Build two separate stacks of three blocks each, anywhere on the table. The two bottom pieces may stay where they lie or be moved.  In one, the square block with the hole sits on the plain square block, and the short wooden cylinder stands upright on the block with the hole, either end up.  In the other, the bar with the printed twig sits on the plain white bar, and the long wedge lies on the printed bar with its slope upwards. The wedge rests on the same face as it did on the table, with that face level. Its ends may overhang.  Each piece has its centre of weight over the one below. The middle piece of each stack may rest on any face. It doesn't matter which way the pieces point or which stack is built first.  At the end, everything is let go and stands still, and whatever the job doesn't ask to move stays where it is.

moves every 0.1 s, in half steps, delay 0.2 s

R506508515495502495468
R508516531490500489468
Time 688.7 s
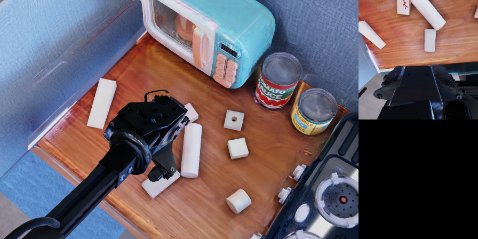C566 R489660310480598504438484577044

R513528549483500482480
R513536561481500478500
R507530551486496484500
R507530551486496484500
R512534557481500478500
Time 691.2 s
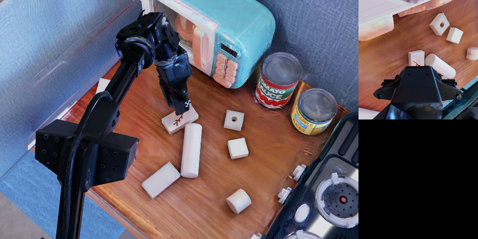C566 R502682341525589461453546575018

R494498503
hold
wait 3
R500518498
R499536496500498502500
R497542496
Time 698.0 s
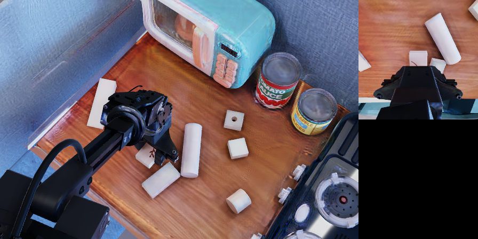C566 R491681316499600498418501557030

R510498470504482497490
R509498466504484499490
R509498475504488499490
R509496480504492497490
R507500491502490498490
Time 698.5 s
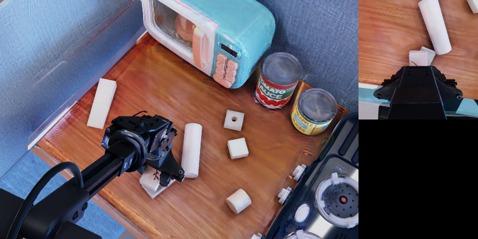C566 R492682310499600498411500546030

R506506497502490500490
R504508501504488499490
R504512499502488500490
R504512499502490498490
R502510498
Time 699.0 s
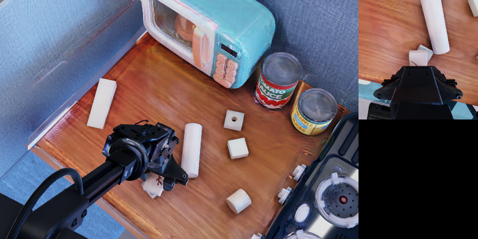C566 R493683309501600501407500536030

R502504498
hold
hold
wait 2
R505500503
R504504501
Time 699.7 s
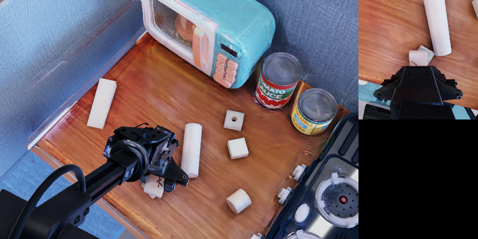C566 R493684309501600501406500535030

R504506501
R504508499
R502508500
R502504500500500500521
R502504500498500500521
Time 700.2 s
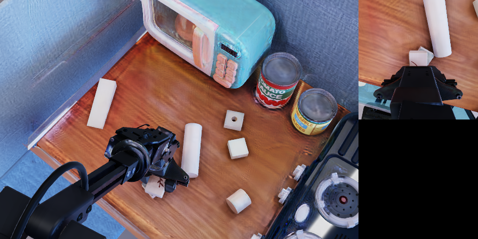C566 R493685309501600502406500534030

R502504500498502502515
hold
hold
hold
hold
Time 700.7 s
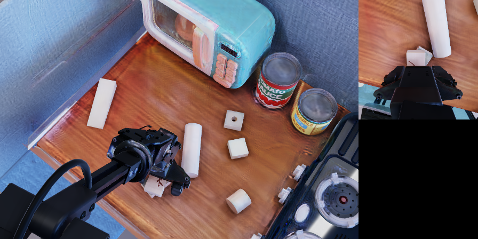C566 R494686309500600500406500534048

R503488506
R506478511
R510454515502498498500
R512434514
R530438528504498497500
R546450542504496497500
R541470533
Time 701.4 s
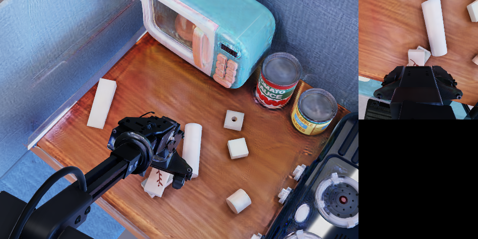C566 R496677312499600499406500533048

R543486532500498500500
R550496539498496500500
R545498536500498500500
R545504536500496500500
R552506541
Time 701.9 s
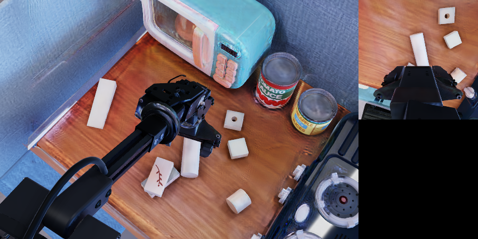C566 R508672323501600501404500529048

R545506536500498500500
R545512534498496500500
R550512537498494500500
R545514536
R536520527
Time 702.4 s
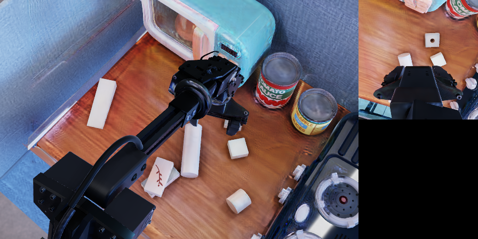C566 R518673332501600501403501525048

R529520520500498500500
R523520517
R520516513
R516512510
R511512505498498500500
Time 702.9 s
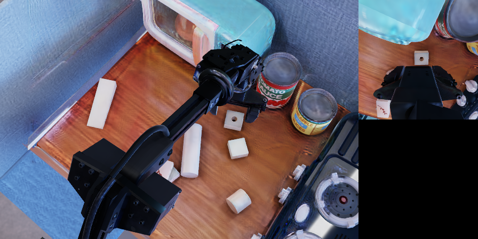C566 R525678337502600502403501524048

R504514501
R502514500
R502514500
R504514499
R504508501
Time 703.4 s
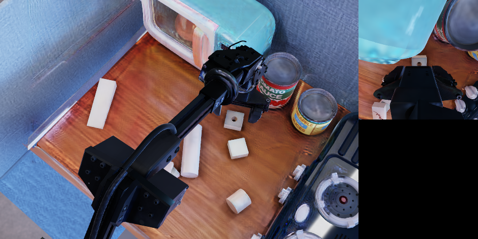C566 R526681338500600500403500523048

R502504500
hold
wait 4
R502508500
R500518498
R500526498502500502500
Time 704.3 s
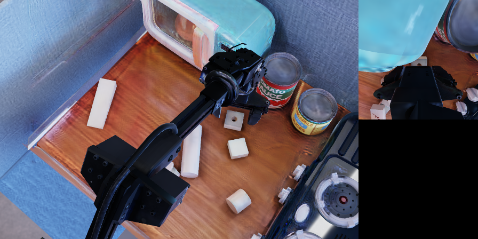C566 R526683338501600501403501523048

R497530496
R499528496
R498522498
R498516498
R498512498
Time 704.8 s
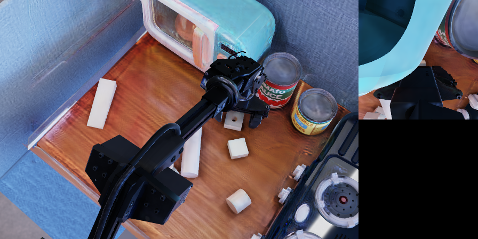C566 R527688338502600502402501522048

R498508498500502502469
R498506498498502502469
R498504498498500502480
R498504498500500502487
R498504498500500502487
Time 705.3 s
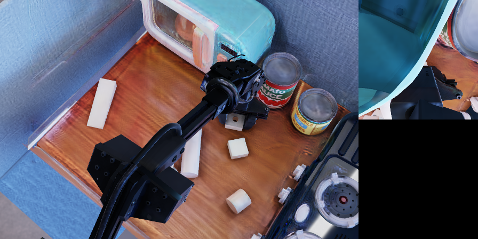C566 R527689338502600501403501522031

R498504498498502502487
R500492502
R505480507
R505458495500492500490
R504438485502484500490
R503440461500472500490
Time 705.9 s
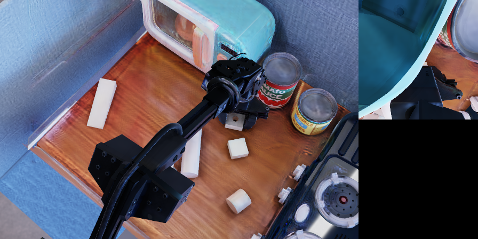C566 R527687337500600500402500518031

R507440447502464498490
R505470447502470498490
R505494461502478498490
R504504471502482498490
R501502478502484498490
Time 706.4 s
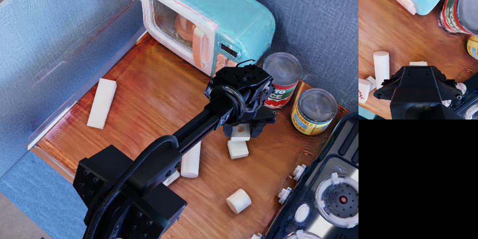C566 R527680327499600499400499494031

R504496485502490498490
R503498493502494498490
R502502500502494498490
R502506502502492498490
R500510502502490498490
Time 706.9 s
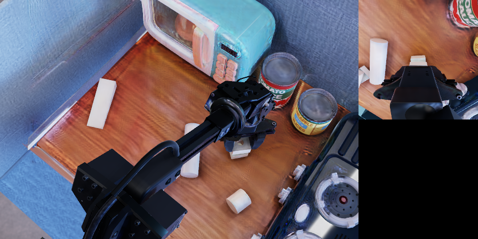C566 R527682324499600499401499485031

R500510500502490498490
R500504500
R500500500
hold
hold
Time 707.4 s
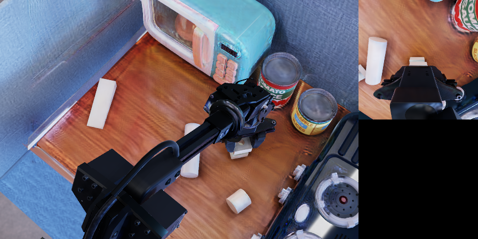C566 R528683324500600501402500480031

R500500500
R498502500
R498504500
R498506500
R498508500
R498510500
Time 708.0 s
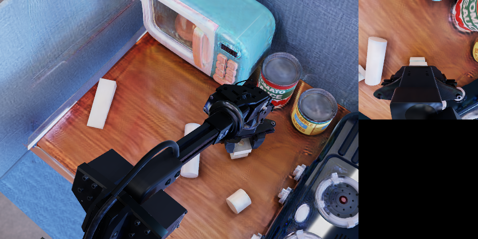C566 R527684324501600501402501480031

R498506500498500500514
R498504500498500500514
R498502500500500500511
hold
hold
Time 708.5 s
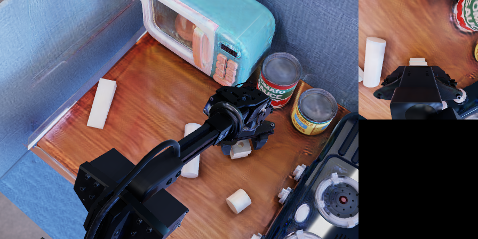C566 R527685324500600501402501480043

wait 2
R505488503
R509478509
R499456510500502500500
R492436513500506500500
R466444515500508500500
R445450526504508497500
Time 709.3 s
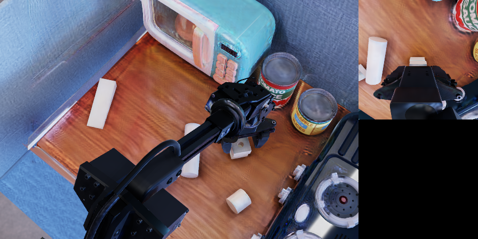C566 R527680325498600499401498484043

R429460526502504498500
R450478517
R450486517500504500500
R436490519500510500500
R426488523500510500500
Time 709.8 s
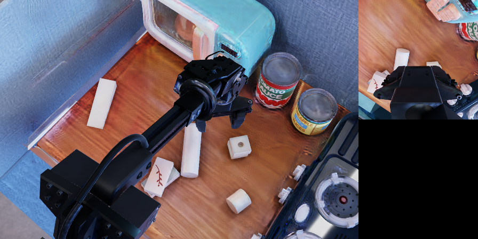C566 R514674330500600500400500491043

R448488517
R448492517502504498500
R438494521502512498500
R429494524502510498500
R450492519
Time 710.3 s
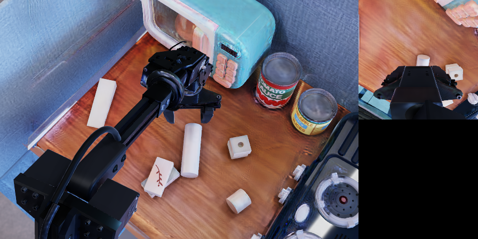C566 R500674334499600499400499502043

R450496517502502500500
R440498521502510498500
R429500524502512498500
R448498517
R450502517502502500500
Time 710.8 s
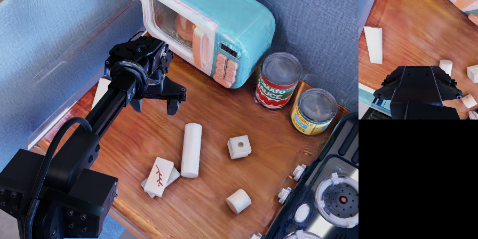C566 R486674339500600500400500509043

R442508520502510500500
R435508523502510498500
R448506517
R462510515500500500500
R468514515500504500500
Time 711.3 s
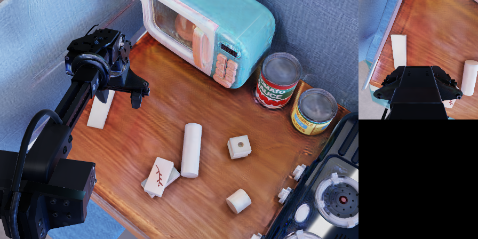C566 R474675342500600500401500516043

R470514514502506498500
R471512510
R475508510500500500500
R487504508
R493506507
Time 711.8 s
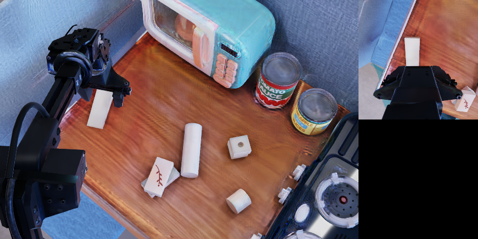C566 R468678344500600500402500520043

R497510505502502500500
R497514505502504500500
R496516503
R496516501500502500500
R496508503
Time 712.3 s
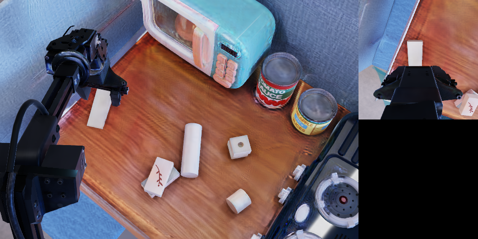C566 R468681345501600501402500522043

R496504501
hold
hold
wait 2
R498510500
R498518498
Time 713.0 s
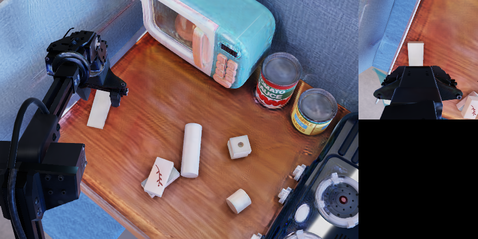C566 R468681346501600502403500522043

R495528497
R495530497
R498528498
R500522498
R500514498
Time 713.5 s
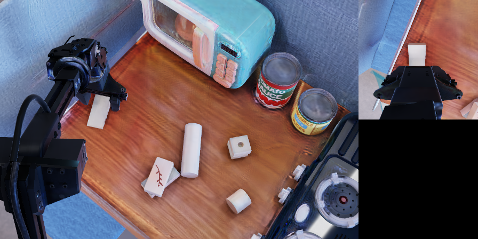C566 R467687345501600502403500522043

R498510498
R500506500498500500474
R500502500498500500474
R500500500500500500484
R500500500500500500489
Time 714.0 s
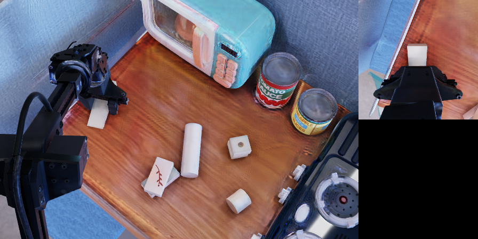C566 R467690345501600501403500522029

R500500500500500500489
R500500500500500500489
R503488504
R503478508
R514462488
R524446472502502500490
R534448455502506502490
R543456445502506500490
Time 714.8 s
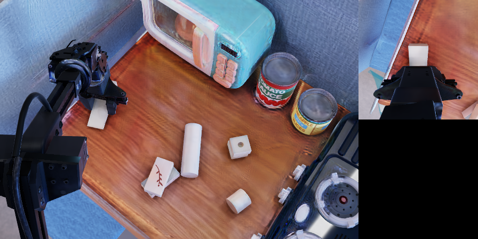C566 R468685342500600500403500523029

R548464439502506500490
R533472459
R535476461504506499490
R539480450504506499490
R546478441502508500490
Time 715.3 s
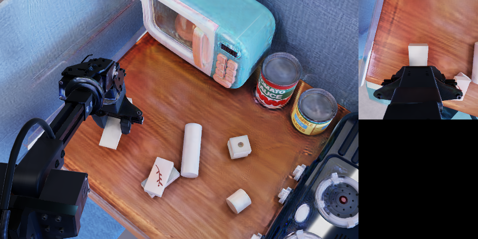C566 R475679330500600498403500526029

R535482463504508499490
R535486461504508499490
R539488448504506499490
R544488441504508499490
R535488461504508497490
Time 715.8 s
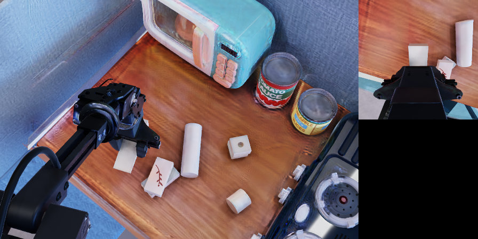C566 R485677316500600498405500531029

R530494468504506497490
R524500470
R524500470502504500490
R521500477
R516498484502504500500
